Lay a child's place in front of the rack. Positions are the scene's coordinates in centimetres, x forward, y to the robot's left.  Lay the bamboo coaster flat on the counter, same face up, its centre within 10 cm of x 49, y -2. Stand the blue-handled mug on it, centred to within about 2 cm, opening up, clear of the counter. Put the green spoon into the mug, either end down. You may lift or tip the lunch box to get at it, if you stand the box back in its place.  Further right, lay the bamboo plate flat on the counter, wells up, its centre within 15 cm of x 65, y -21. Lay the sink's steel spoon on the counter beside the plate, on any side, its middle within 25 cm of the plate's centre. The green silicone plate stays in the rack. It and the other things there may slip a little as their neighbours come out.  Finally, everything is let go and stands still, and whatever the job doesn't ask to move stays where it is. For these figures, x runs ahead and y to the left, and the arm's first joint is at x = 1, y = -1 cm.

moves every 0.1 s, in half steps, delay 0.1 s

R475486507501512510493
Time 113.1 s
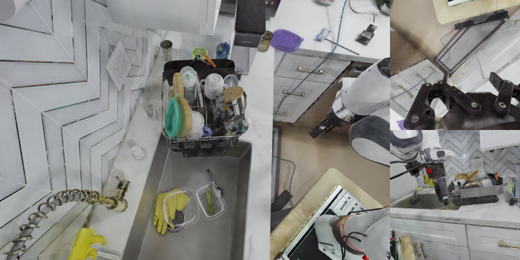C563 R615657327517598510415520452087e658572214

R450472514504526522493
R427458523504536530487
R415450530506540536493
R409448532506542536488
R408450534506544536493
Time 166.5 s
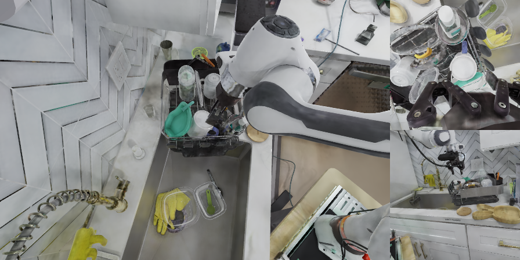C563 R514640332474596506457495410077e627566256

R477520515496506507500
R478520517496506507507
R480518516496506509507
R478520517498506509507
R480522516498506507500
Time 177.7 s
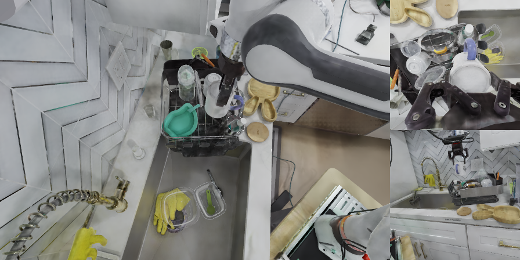C563 R522622340492600500477498403081e620570264

R596514537510492491490
R595516534510492493490
R593520534510492493490
R594520532510492493490
R593528528509492493490
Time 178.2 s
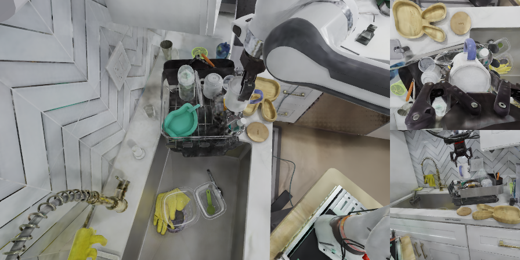C563 R539625347497600505479504402081e627567260

R592532524507492494490
R582532518507492494490
R576542512505492495490
R572550505503492497490
R556544501501492498490
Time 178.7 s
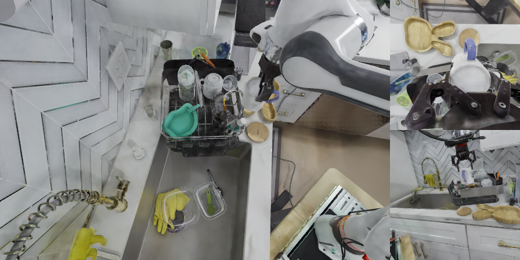C563 R555632351501600507482508402081e632565254

R552560492498494499490
R550580484496494499490
R541582482494494500490
R532596472490494501490
R523602464488492501490
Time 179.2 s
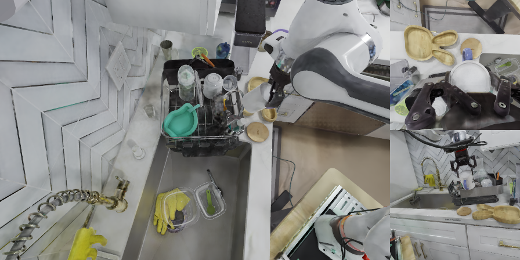C563 R565640350502600508483508402081e636564249

R519604457487492504490
R511606457487492506490
R506606461489492505490
R503600466489492505490
R495596474493494506490
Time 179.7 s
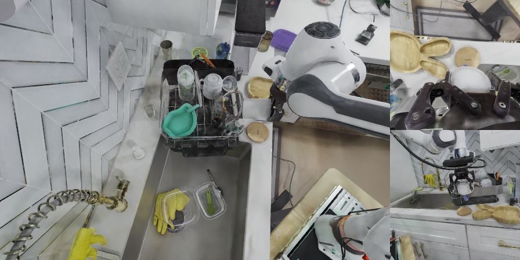C563 R571658345503600502485503401081e637564248

R488590489496496507490
R483570499498496507490
R480550504497496505490
R479526508499496504490
R479516506
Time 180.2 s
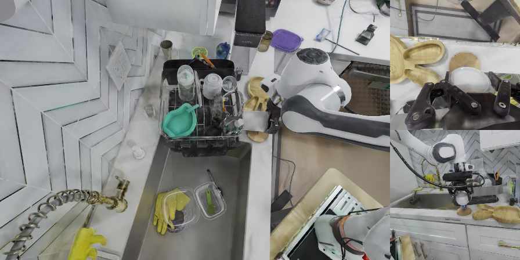C563 R572672342501600501486501401081e637564250

R481516505497496503514
R483516505497496503506
R483516505497496503506
R483516505
R484510502
